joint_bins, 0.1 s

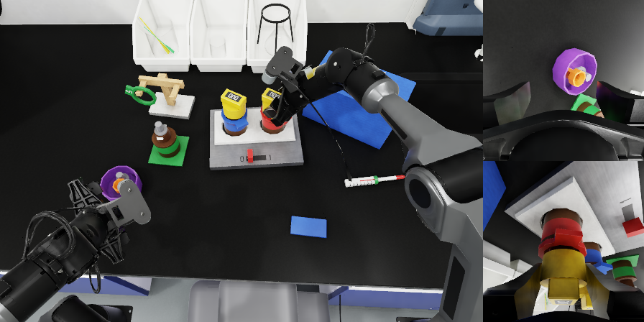R joints 21 123 -102 33 49 -57, 467 -28 106, 30 53 -79, -88 48 -1, 52. L joints -28 52 -24 38 49 12, 205 306 98, 56 22 -80, 69 42 60, 78. Camera -9 4 697, 48 6 -87, 4 -100 -4

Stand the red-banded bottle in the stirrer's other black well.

128 128 129 128 127 127 33 128 128 128 128 128 128 235
